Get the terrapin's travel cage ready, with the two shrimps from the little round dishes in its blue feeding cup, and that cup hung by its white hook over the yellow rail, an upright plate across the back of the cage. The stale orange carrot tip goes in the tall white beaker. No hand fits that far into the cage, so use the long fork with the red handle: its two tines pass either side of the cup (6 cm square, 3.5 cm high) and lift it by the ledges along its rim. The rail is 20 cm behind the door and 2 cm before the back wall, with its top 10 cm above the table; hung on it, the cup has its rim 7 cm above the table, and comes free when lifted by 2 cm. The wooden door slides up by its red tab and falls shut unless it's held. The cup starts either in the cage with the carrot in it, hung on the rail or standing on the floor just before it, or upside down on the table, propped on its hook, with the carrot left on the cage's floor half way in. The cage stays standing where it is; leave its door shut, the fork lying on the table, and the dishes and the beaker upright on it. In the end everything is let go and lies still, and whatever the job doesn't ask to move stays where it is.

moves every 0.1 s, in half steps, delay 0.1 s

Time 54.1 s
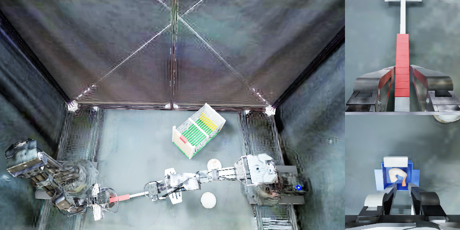C563 R498774287498600500522501403021 L430778276570570515479499598019

R510516502
R507496501
R504474500
R524444504499500503500
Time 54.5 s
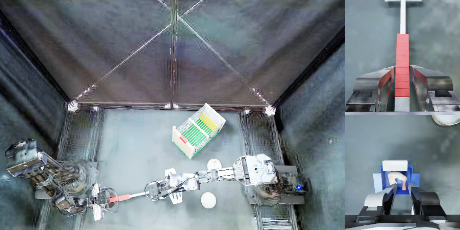C563 R499775288501600501522500403021 L430778276570570515479499598019

R538412505499498507500
R580430512498496510505
R614468517497496508505
R630494527496496511506
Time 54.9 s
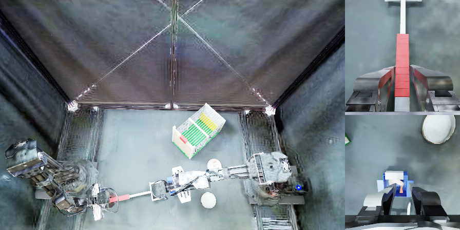C563 R513766288499600500525500403025 L430778276570570515479499598019

R634504540496496511500
R628508563496496511500
R621510580498496510500
R604512600498498510500
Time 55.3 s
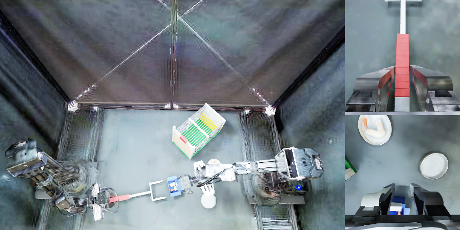C563 R535766298493600498530500405028 L430778276570570515479499598019

R591514611497500508500
R578520611496500506500
R569524602496500506500
R543532563
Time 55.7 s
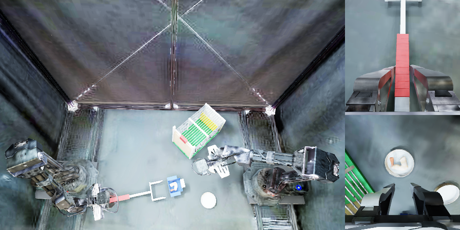C563 R548768315488599497534501406028 L430778276570570515479499598019

R521540529
R507532505
R505520502
R506510499
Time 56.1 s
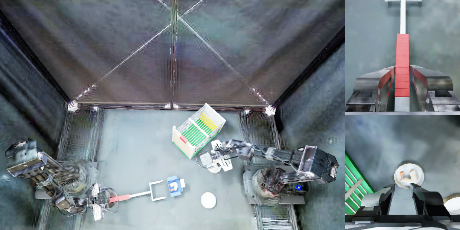C563 R552772321486599497533502406028 L430778276570570515479499598019

R506508499
R504508500
R504506500
R503504501
